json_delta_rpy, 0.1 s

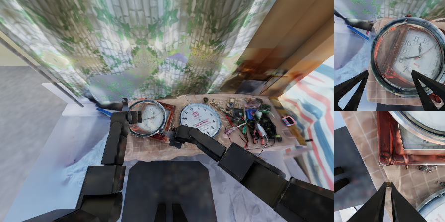R 392 -21 40, 6 21 -98, 96 -28 0, 10. L 507 234 122, 45 5 -89, 12 -99 0, 99. Base. Camera 217 24 700, 51 -1 -86, 0 -100 1

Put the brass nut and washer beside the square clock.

{"right": {"position": {"x": -0.9, "y": 3.1, "z": -4.9}, "rotation": {"roll": 0.0, "pitch": 0.2, "yaw": 0.0}, "grip": 0.00}}
